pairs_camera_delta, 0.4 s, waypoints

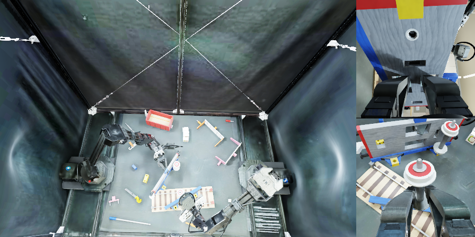R 23 393 1022, -48 -36 80, 78 -60 20, 12. L -64 296 1110, 51 77 -39, 0 -45 -89, 15. Camera 1235, 2 -45 -89

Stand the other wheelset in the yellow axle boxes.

R: position x=-72 y=-35 z=+10 rotation rx=+9.4 ry=-8.7 rz=+13.1 grip=-12 | L: position x=+0 y=+0 z=+0 rotation rx=-0.1 ry=+0.0 rz=-0.1 grip=-15
